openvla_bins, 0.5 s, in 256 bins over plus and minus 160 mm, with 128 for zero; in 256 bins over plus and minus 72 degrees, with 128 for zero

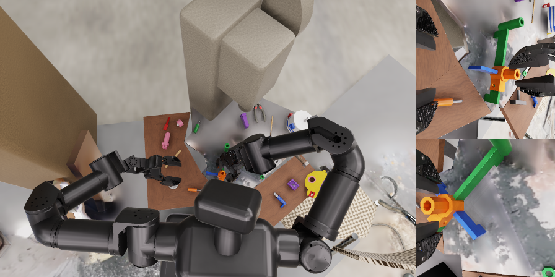R 68 152 1232, -21 45 87, 57 78 -27, 39. L -123 148 1245, 77 19 61, 3 94 -33, 53. Camera 1302, 1 -32 -95

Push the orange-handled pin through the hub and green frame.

148 115 100 117 141 176 123 143 177 131 129 99 149 105
